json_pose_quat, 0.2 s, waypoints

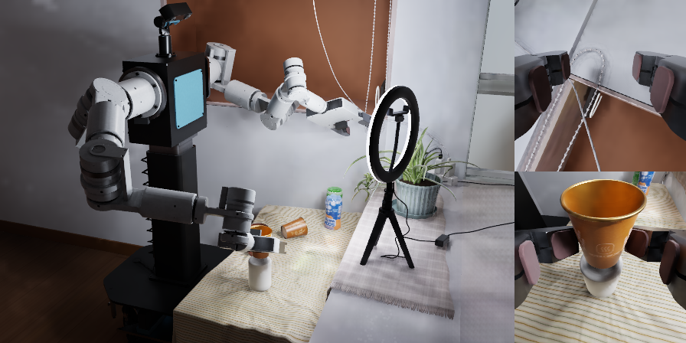R 434 -254 140, -15 85 -50, 99 15 -4, 37. L 623 392 372, 36 82 -44, -91 21 -36, 102. Camera 935 -1682 943, -32 88 -34, 94 34 0
{"right": {"position": [0.434, -0.254, 0.140], "rotation": [0.392, -0.571, -0.650, -0.312], "gripper": 0.037}, "left": {"position": [0.623, 0.392, 0.372], "rotation": [0.491, -0.600, 0.602, 0.192], "gripper": 0.102}}

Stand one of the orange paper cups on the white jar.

{"right": {"position": [0.432, -0.254, 0.128], "rotation": [0.394, -0.571, -0.650, -0.311], "gripper": 0.069}, "left": {"rotation": [0.492, -0.600, 0.601, 0.191], "gripper": 0.101}}
